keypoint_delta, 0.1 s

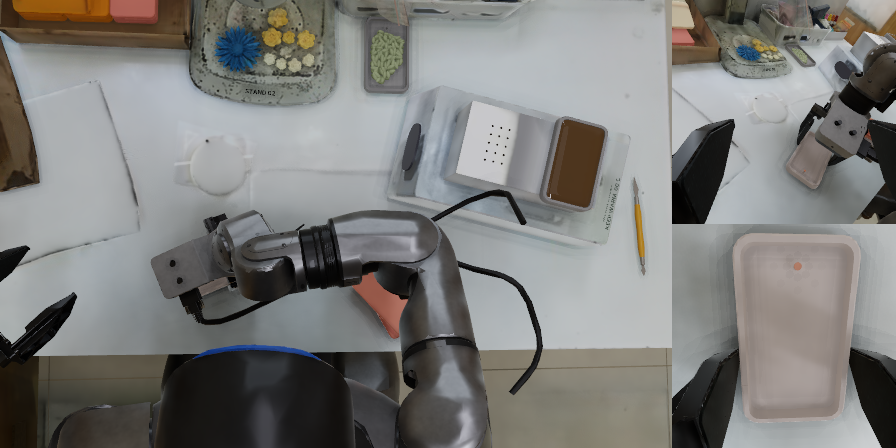R -65 872 8, -19 97 -11, -39 3 92, 59. L -232 701 -12, 69 25 68, 71 -40 -58, 75. Camera 888, 8 99 6, 100 -8 0

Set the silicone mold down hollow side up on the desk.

R499498504502502490490498522 L500500500504499497497503502
